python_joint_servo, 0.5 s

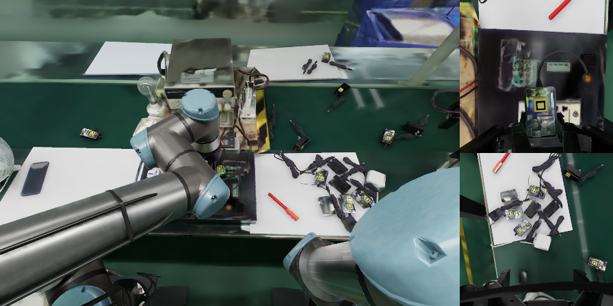R joints 40 -96 98 -92 -90 51, 391 -558 309, 0 0 -100, 98 -17 0, 88. L joints 41 -91 120 -119 -90 -140, 384 67 132, -1 1 -100, -100 -1 1, 42. Camera 73 -3 755, 53 1 -85, 2 -100 0
right.servo_j([0.703, -1.673, 1.714, -1.609, -1.573, 0.883])
right.gripper.move(0.088)
left.servo_j([0.720, -1.593, 2.103, -2.075, -1.571, -2.436])
left.gripper.move(0.042)

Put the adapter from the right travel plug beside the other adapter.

left.servo_j([0.763, -1.681, 2.008, -1.888, -1.563, -2.393])
left.gripper.move(0.002)
